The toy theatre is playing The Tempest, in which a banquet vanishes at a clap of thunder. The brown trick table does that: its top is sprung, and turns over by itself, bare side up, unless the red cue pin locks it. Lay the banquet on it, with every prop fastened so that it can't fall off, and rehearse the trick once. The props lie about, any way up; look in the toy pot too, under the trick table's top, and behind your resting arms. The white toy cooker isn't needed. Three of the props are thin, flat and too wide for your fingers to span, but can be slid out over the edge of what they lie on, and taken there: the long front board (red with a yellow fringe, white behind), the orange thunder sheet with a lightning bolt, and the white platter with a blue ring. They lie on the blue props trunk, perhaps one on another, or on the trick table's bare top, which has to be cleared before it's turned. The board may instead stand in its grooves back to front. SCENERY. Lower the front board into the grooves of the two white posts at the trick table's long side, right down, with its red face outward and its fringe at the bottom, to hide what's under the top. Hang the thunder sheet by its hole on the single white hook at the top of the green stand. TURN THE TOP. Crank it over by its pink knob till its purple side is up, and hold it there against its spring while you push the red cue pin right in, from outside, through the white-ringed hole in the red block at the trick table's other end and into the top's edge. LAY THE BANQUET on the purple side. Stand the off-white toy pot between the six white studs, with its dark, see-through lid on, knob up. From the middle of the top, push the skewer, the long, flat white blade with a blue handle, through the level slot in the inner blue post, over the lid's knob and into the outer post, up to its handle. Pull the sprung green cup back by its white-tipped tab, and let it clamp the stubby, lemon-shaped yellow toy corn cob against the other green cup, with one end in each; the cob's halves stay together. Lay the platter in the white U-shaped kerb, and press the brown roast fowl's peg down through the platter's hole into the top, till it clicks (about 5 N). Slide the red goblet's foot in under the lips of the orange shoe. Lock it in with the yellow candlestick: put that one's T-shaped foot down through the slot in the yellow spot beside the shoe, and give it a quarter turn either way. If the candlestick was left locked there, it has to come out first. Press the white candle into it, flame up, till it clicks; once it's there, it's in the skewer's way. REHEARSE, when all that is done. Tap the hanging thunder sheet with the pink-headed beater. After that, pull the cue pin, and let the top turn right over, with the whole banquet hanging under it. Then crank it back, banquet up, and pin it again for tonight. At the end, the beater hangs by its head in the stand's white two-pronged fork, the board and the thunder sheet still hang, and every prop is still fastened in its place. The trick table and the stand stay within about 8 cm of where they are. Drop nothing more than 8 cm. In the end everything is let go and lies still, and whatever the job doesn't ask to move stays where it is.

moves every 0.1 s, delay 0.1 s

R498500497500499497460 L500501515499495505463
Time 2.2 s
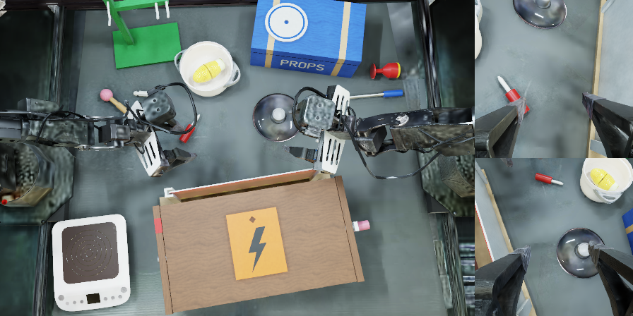C578 R524700305428566520521492598063 L476717302571570510538475411064

R496501496499498495460 L500503530499491509463
R493499494498499495467 L502499536499490509477
R488495490497498493486 L500499535495490511500
R485495487496497490495 L498500532490490513500
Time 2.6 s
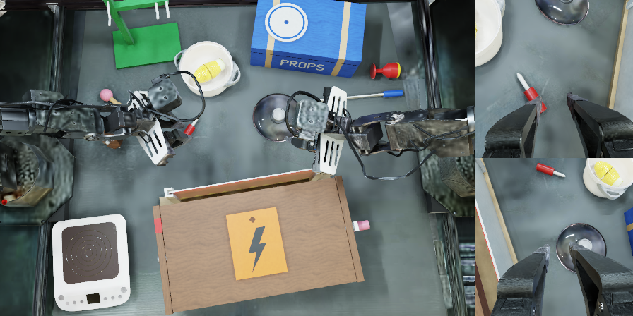C578 R524702304433571519517489598018 L475719309562577515547479414028

R482495483495496486500 L494501521484492513500
R480495480495495484500 L490502511482495512500
R480495478495495483500 L487500497479499509500
R480494478495495483500 L485499490478501507500
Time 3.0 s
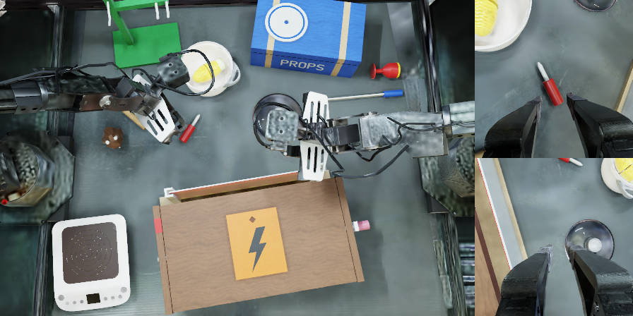C578 R519702299447584513508489599016 L471722314546589503555474421028

R479494479495494483500 L484496484477502503500
R480493479495494483500 L483494481477502501500
R480493480496494483500 L483491479477501498500
R480492479496493483500 L481492476476500497500
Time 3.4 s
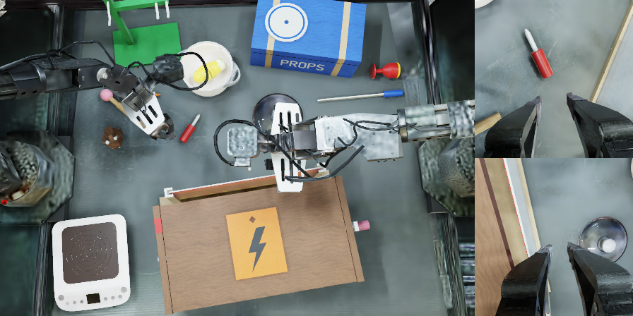C578 R514703292469595507498492600016 L464721307542588476553456428028

R480492479496493483500 L482490477476499495500
R481492481496494484500 L483486479477498493500
R483491482497494485500 L486483482478496491500
R483490482497494486500 L488481485479494489500
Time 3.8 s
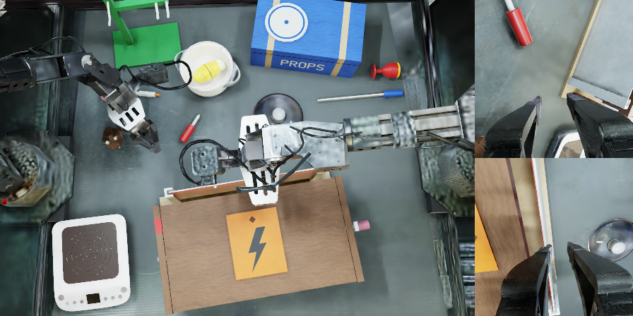C578 R508703286492600502488497599016 L458718299546575453549434443028

R488490487498496492500 L492479491480492487500
R493490493 L495478496481490486500
R496490497 L497478502484489486500
R496490498499500503500 L498480504486489487500
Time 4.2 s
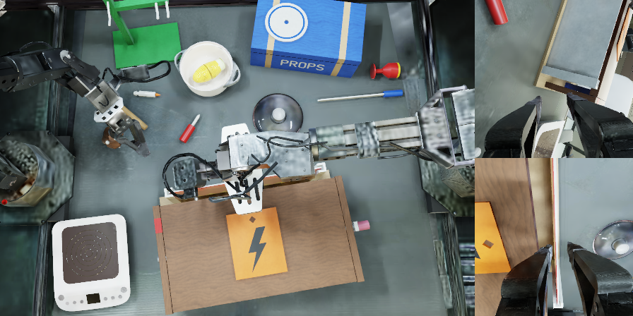C578 R505704282504600501484500599016 L455712295560556443542417463028

R496489498499500503500 L499484505489491489500
R496489498499500503500 L500487506492492491500
R498491498 L500490506494493493500
R499493499 L500491506495493493500
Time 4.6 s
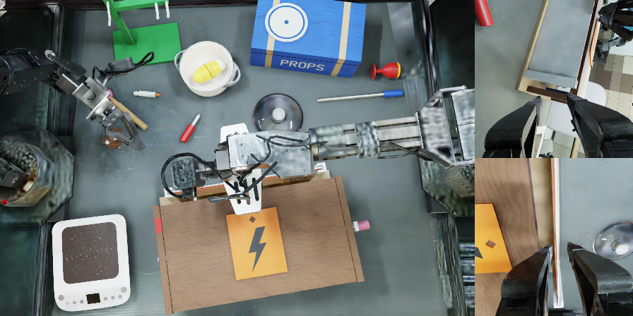C578 R505703282503600501484500599016 L454707297572542444535409477028

R499494499 L500490507495493493500
R499493499 L500490507495494493500
R499494499 L500491506496495494500
R499496499 L500494504497497496500
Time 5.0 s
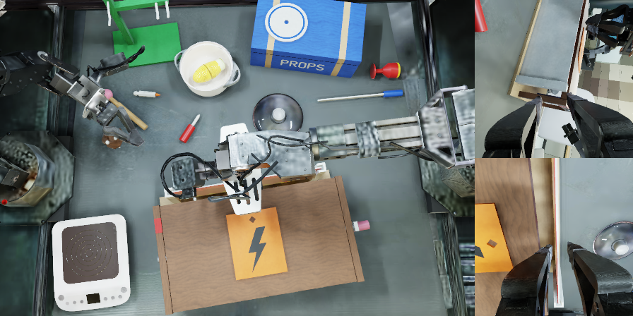C578 R505702282502600500484500599016 L454705299578534447530406483028

R499497499 L500496502498498497500
R500498500 L500497501
L500497502
L500497502
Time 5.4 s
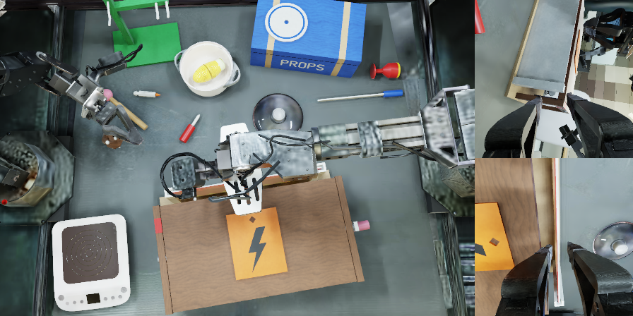C578 R504701282501600500484500599016 L454704299579532448528405485028

L500498502
hold
hold
hold
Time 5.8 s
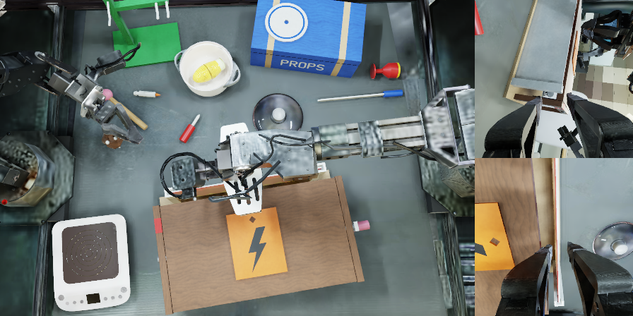C578 R504701282501600500484500599016 L454704299580531448527405486028

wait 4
R500510500
R501517499
R501519499
R501519499
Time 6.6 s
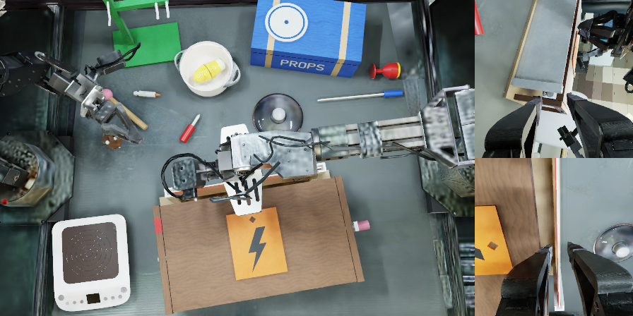C578 R504704282500600500484500599016 L454704300580530448527405486028

R501518499499499499500
R501517499
R501517500
R502514501
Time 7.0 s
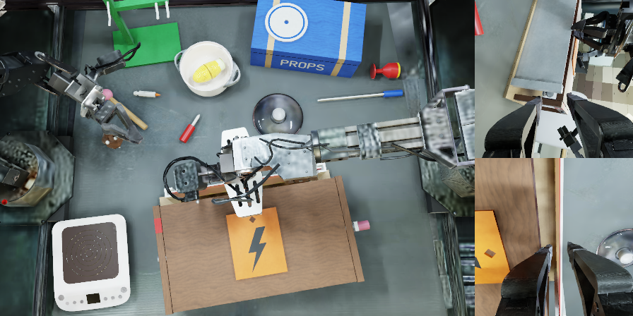C578 R504707281499600499483501599016 L454704300580530448527405486028

R502515501
R502516501
R501518501
R502517501500500497500
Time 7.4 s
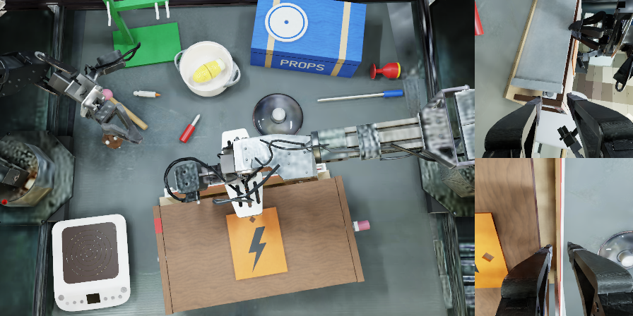C578 R504708281498600499483501599016 L454704300580530448527405486028

R502515501501500497500
R502513502501500497500
R502512502500501497500
R502512500500500497500
R502512501500500497500
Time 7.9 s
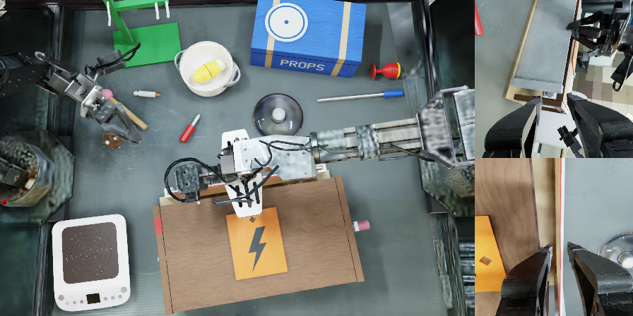C578 R504710281498600499483500599016 L454704300580530448527405486028

R502509501
R502506500
R501504500
R501502498
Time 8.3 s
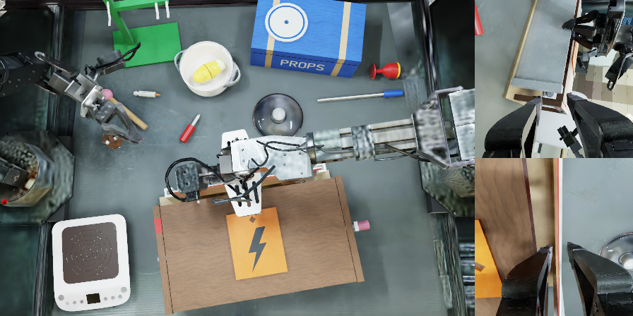C578 R504712282500600500483501599015 L454704300580530448527405486028

hold
R500501497
R500501498
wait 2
R500500499500500500484
R500500498500500500484
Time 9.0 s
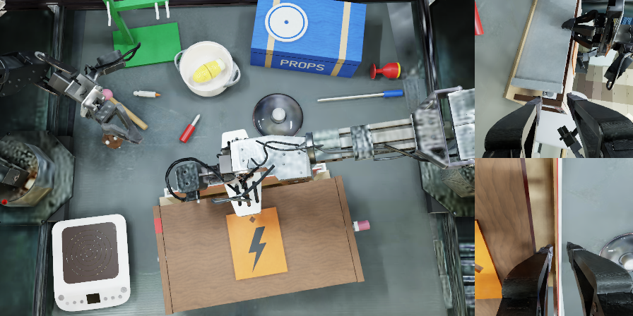C578 R505712282501600499483501599009 L454704300580530448527405486028

R499498501
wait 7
R500487500
R500475500
R499465500
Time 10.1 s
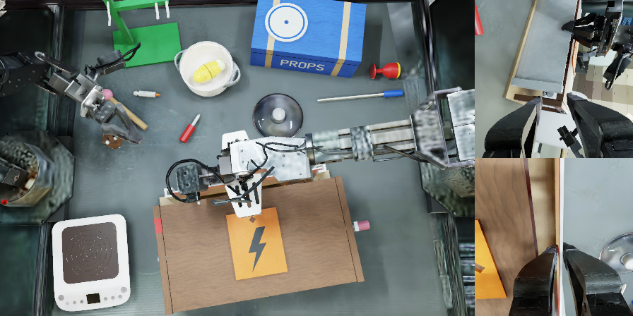C578 R505711281502600499483501599003 L454704300580530448527405486028

R499457500
R499454500
R498450500500500503497
R499448500500500504497
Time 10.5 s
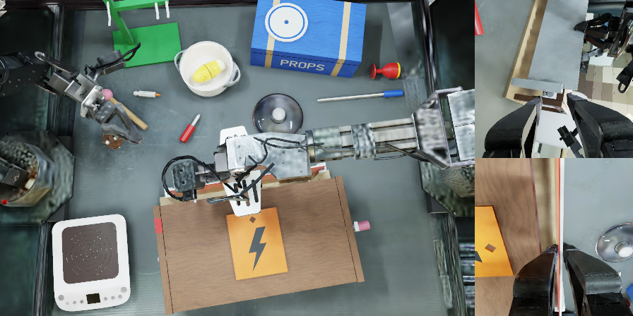C578 R505702281505600500484501599003 L454704300580530448527405486028

R498446500500500504497
R498447501500500504497
R499447501500500505497
R499448500500500505497
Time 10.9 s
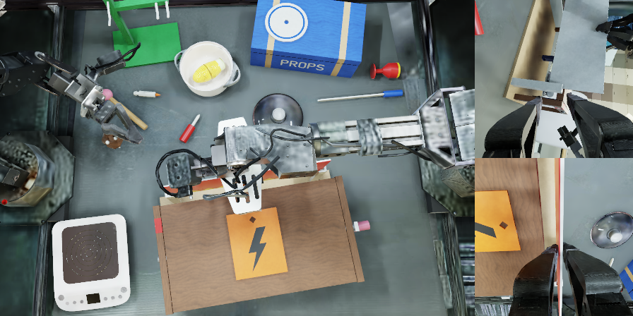C578 R505689281505600500484501599003 L454704300580530448527405486028

R499447501500502505497
R499458501500508504497
R499474504500516503497
R498487506500521502497
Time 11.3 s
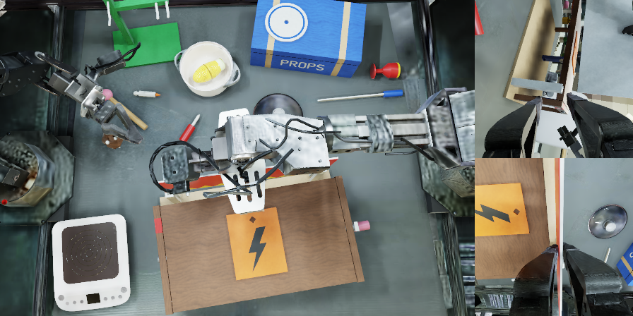C578 R505678280503600499488501599003 L454704300580530448527405486028

R498492506501523501497
R498493506501524501497
R498493506501523502497
R498493507501523503497
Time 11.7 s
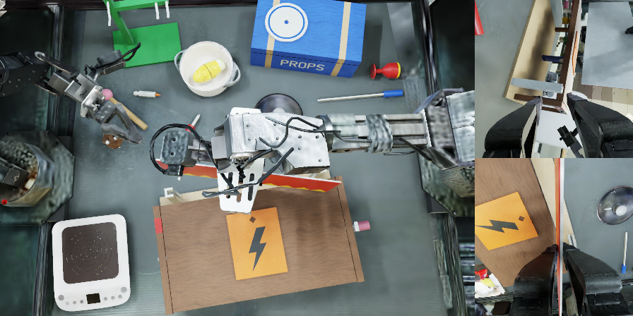C578 R505677279503600499515501599003 L454704300580530448527405486028

R498494507501524502497
R499493508501524502497
R500492508501524502497
R500493508501524502497
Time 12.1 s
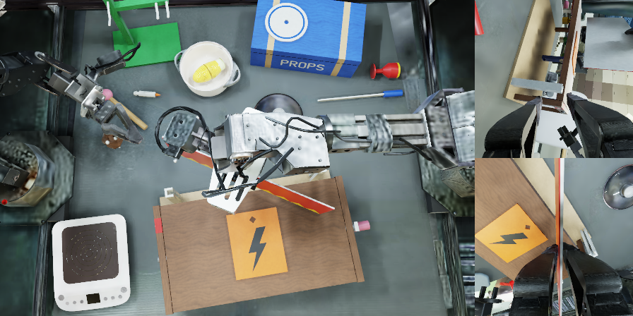C578 R505677279502600498542500591003 L454704300580530448527405486028

R500493509501524501497
R500492509501524502497
R500492510501524502497
R500492510501525502497
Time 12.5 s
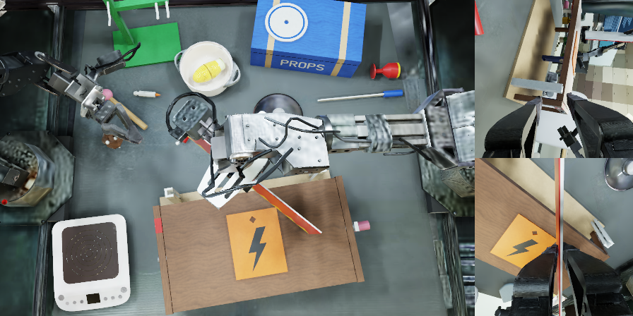C578 R505677278502600498565500576003 L454704300580530448527405486028

R500492510501525502497
R501490511501525502497
R501490510501525502497
R501489511501524503497
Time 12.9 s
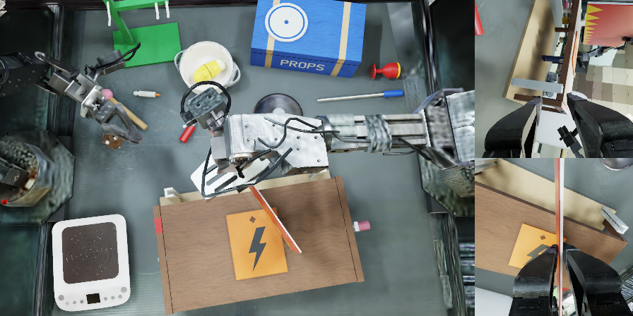C578 R505678278503600498584499554003 L454704300580530448527405486028

R501489511501524503497
R502487511501524503497
R502486511501525503497
R502486510501525503497
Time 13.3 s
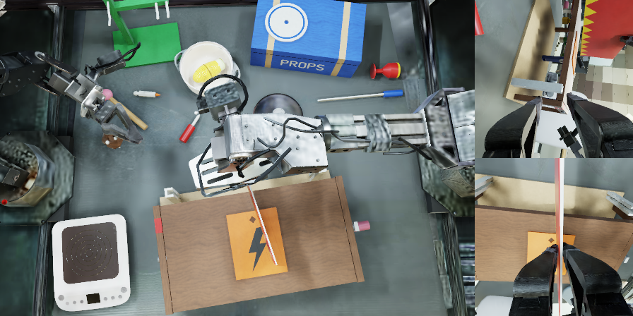C578 R505679278503600498596498528003 L454704300580530448527405486028

R501486510501525503497
R501486511501525503497
R502487511501524503497
R502486512501524503497
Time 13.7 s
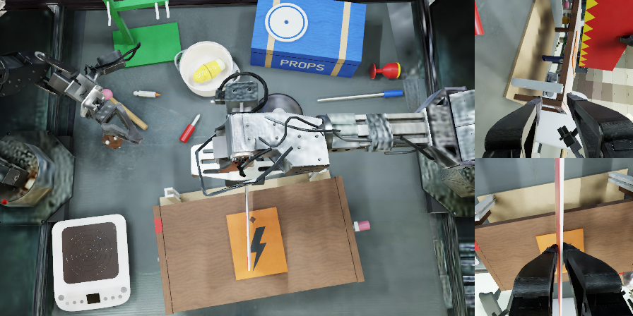C578 R505678277503600498600497500003 L454704300580530448527405486028

R502487512502525503497
R502486511502525503497
R502486511502524503497
R502486510501524503497
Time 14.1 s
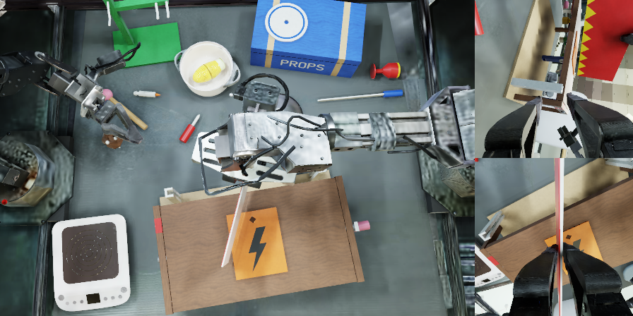C578 R505678278502600498596497471003 L454704300580530448527405486028

R502487510501524503497
R502487510501525503497
R502487510501525503497
R502487509501524502497
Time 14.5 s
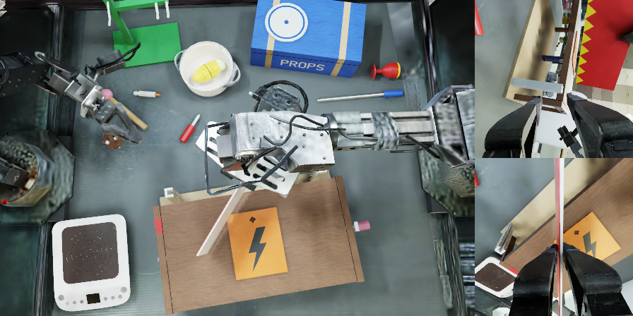C578 R504678278502600498584498445003 L454704300580530448527405486028

R502487509502524502497
R503488509502524502497
R502488509501524503497
R502487509501524503497
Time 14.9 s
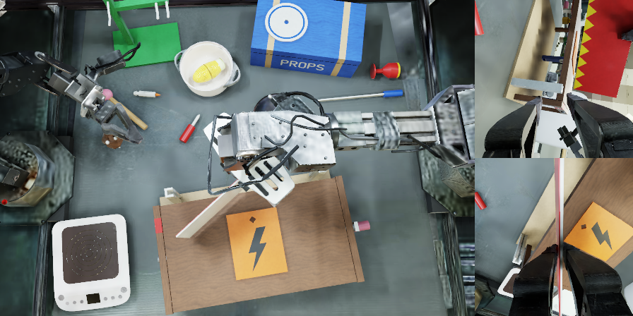C578 R504678278502600498564498424003 L454704300580530448527405486028

R503487508501524502497
R503488508501524502497
R503487508501523502497
R503487508502523502497
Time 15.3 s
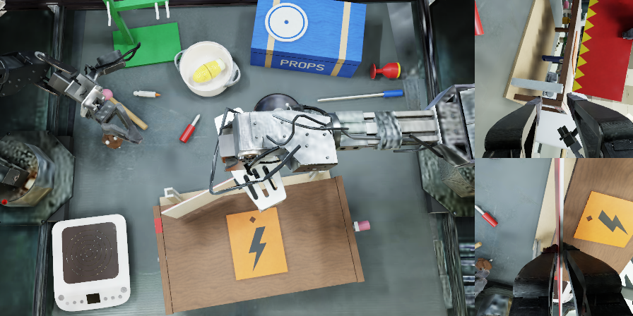C578 R504678278501600499540498408003 L454704300580530448527405486028

R503488507501524502497
R503488507501516502497
R503488506501507502497
R503488506501503503497
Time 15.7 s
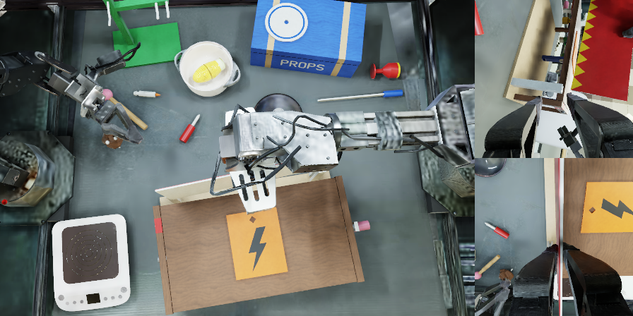C578 R504678279501600499519499402003 L454704300580530448527405486028

R503488506502502503497
R503488506502502503497
R502488506501502502497
R502490505
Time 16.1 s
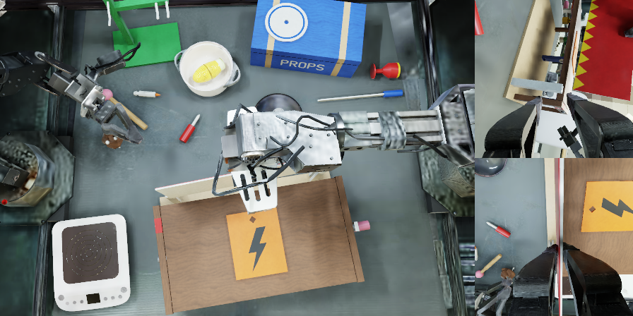C578 R504677279500600500518499402003 L454704300580530448527405486028

R501494504
R499495504
R499496503
R499498502
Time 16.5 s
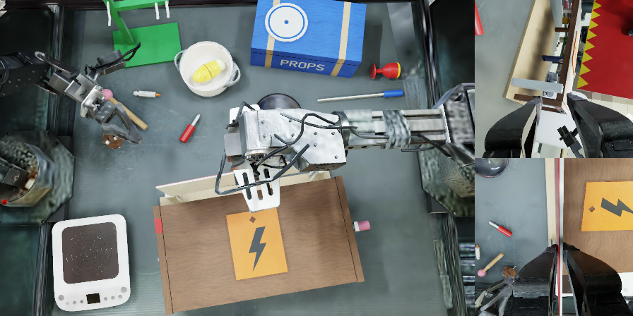C578 R505675279500600500518500402003 L454704300580530448527405486028

R500499502
hold
hold
hold
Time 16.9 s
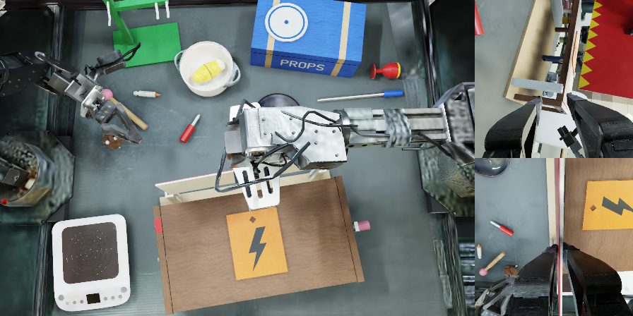C578 R505675280499600500517500401003 L454704300580530448527405486028

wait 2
R499507502500500502497
R499512504500501504497
R499515504500501504497
R500514503500501503497
R501514502
